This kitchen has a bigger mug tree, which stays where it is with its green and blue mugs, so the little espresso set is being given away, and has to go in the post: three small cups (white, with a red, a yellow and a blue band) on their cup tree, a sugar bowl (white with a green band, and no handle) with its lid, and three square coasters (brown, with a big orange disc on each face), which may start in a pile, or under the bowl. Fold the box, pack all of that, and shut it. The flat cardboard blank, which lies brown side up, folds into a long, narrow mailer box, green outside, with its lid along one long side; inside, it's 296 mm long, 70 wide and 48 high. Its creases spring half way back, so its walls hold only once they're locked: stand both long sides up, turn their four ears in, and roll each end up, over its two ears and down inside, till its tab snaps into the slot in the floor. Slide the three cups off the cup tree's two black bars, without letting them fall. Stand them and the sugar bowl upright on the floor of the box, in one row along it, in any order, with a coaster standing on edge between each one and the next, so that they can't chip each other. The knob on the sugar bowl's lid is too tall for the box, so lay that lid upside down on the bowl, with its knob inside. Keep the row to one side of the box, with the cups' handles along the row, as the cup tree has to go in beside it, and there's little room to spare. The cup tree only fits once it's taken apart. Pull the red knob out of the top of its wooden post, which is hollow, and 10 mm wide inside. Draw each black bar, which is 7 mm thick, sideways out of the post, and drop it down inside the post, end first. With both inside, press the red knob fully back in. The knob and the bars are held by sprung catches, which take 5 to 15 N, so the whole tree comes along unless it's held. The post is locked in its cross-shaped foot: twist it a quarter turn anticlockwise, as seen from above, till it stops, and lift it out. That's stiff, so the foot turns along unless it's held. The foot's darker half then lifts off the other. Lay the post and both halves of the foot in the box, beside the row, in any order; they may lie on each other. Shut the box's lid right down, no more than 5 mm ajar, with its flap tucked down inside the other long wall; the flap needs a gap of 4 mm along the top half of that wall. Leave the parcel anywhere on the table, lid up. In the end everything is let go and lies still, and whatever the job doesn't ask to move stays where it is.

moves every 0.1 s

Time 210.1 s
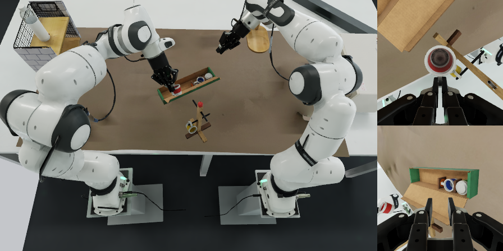C566 R534723450436571470564571529026e604649356 L480716388535582455587453483007e409630313

L454502500516511502493
L462502499513508503493
L467505498512507503493
L471508498511507503493
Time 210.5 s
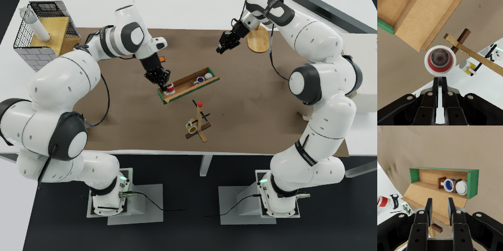C566 R534723450436571470564571529026e604649356 L471717389533586462584455469007e408630306

L473510498510507503493
L474510498509506503493
L475508498509505504493
L476507498509505504493
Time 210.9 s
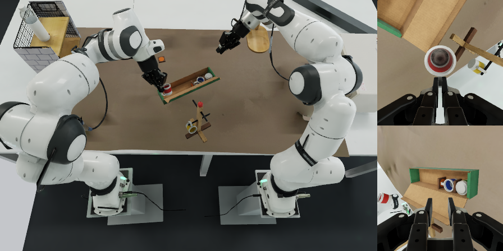C566 R534723450436571470564571529026e604649356 L468720390531588465582456462007e407630304

L477506498508505504493
L477505498508505503493
L479504498507504503493
L481502498506502503493
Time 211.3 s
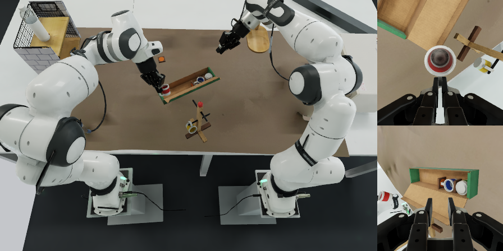C566 R534723450436571470564571529026e604649356 L466721390530589467580457458007e407630303

L483501497505501504493
L484500497505501504493
L485500498505501504493
L485500498505501504493
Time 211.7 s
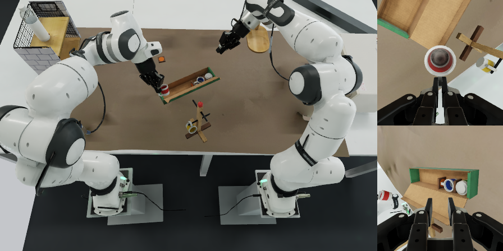C566 R534723450436571470564571530026e604649356 L464721390529590468580459457007e407630302

L488500497504501503493
L491499497
L495500498
hold
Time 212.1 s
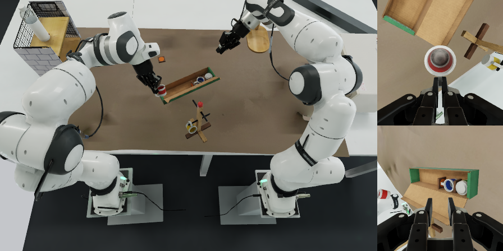C566 R534723450436571470564571530026e604649356 L461721389526592471581463455007e407630298

hold
L501501502
L502501502
L502500502
L502500502
L502500502
L502500502
L502500502
L502500502
L502500502
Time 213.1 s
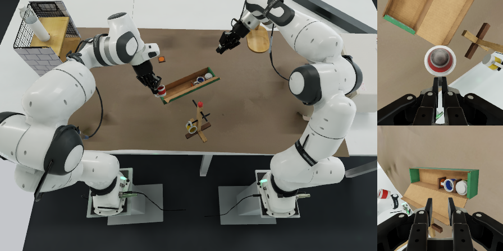C566 R534723450436571470564571530026e604649356 L461722389526592471581463455007e407630298

L502499502
L502498502
L502498502
L501499501
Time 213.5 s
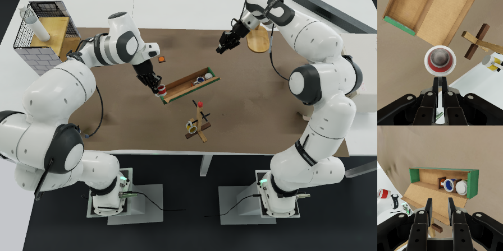C566 R534723450436571470564571530026e604649356 L461721390527592471581462455007e407630298

hold
hold
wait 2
L509506509504505500493
L517512520509509500493
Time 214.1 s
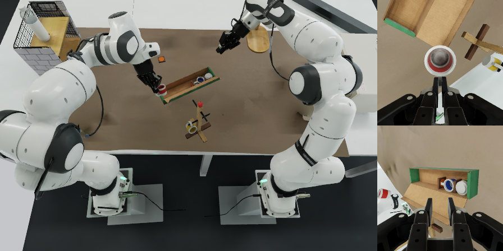C566 R534723450436571470564571530026e604649356 L462722391526592472580463452007e407630299

L518513521509509501493
L523517524511511501493
L526519528512513502493
L521515524510511501493
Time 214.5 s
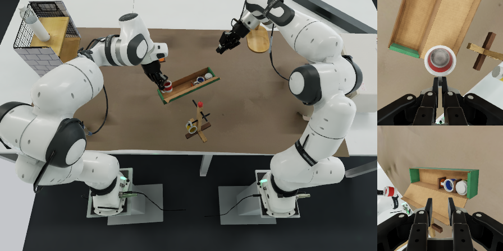C566 R534723450436571470564571530026e604649356 L467726397523595480575469441007e408630303

L524516526510512502493
L525517529512514502493
L521514525510511502493
L524515526510512502493
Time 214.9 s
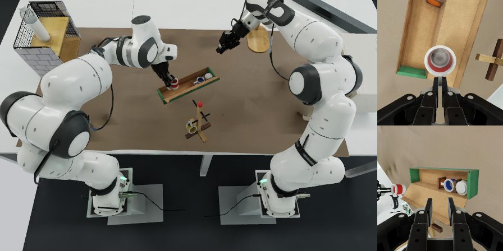C566 R534723450436571470564571530026e604649356 L474731406519598489566479428007e410630311

L525517529512513503493
L521513524510511502493
L524515525510512503493
L525517528511514504493
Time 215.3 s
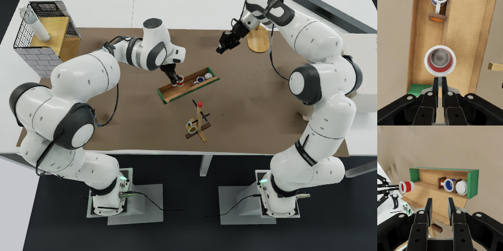C566 R534723450436571470564571530026e604649356 L480736413514599498557490419007e412632318

L521513523509511503493
L520516520507509502493
L517518518506508502493
L512521513504505501493
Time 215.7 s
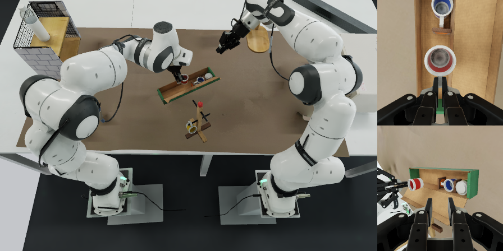C566 R534723450436571470564571530026e604649356 L485741419511599503549498413007e413633324

L509523508503503500493
L506517504
L504509502
L503502500
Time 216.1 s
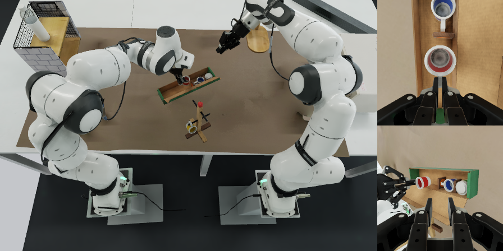C566 R534723450436571470564571530026e604649356 L486747421511599504547499412007e415635329

L502498499
L502505499
L501513499
L500521498
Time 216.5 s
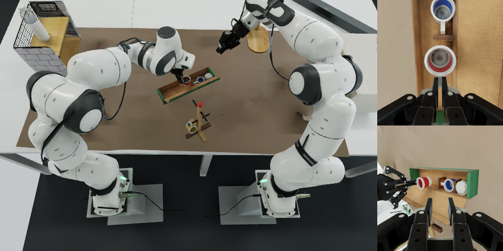C566 R534723450436571470564571530026e604649356 L487748421511599506546500411007e415635329

L499528497
L499529496
L499526496
L500521497
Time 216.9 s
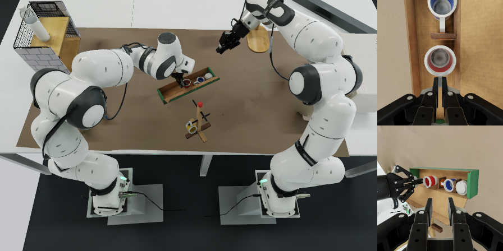C566 R534723450436571470564571530026e604649356 L487755421511599505545500411007e415636333

L500517497500497500493
L500511497500497500493
L499507497500497500493
L498504497500497500493
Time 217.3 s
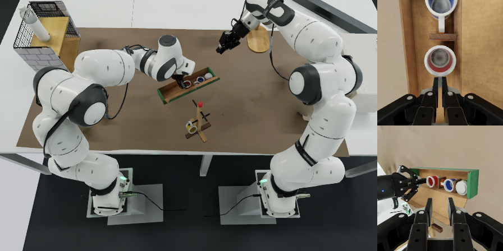C566 R534723450436571470564571530026e604649356 L488758421512599505544499410007e416637335

L498503497500497501493
L498502497500497501493
L498502497500496500493
L499504497500497500493
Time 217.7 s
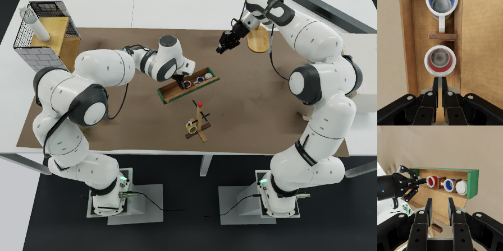C566 R534723450436571470564571530026e604649356 L488758421511599505546499411007e416637335

L499506497
L500506496
L501507497
L502506497
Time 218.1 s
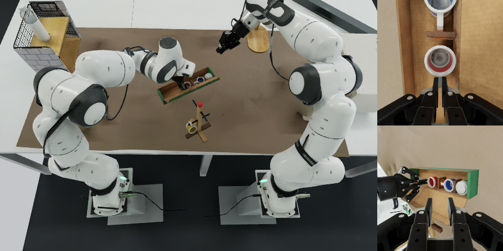C566 R534723450436571470564571530026e604649356 L488759420511599505547499412007e416637335

L503506498
L504505500
L505504501
L506503502
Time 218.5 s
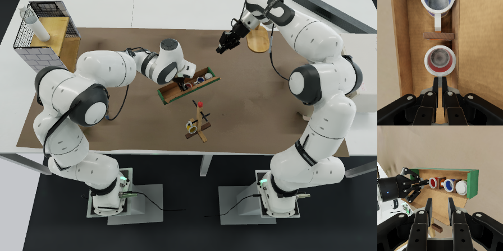C566 R534723450436571470564571530026e604649356 L489761419511599505547499412007e416638335

L507502503
L507502503
L506502503
L505502503
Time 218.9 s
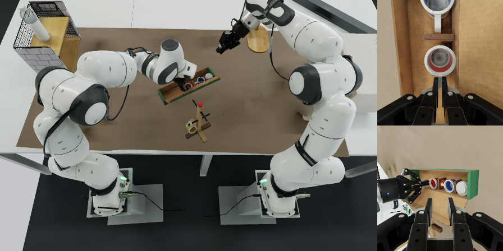C566 R534723450436571470564571530026e604649356 L489761419511599506547500412007e416638335

L505502503
L504502503
L504502503
L503502503500500500514
L501502502500500500510
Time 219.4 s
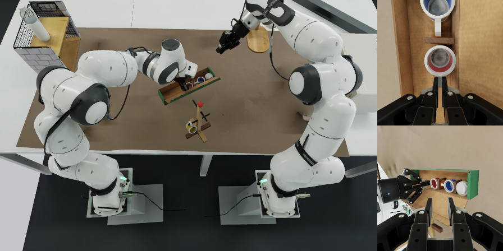C566 R534723450436571470564571530026e604649356 L491761420511599506547500412013e417638336

L500502501500500500510
hold
L499498502
L498496502
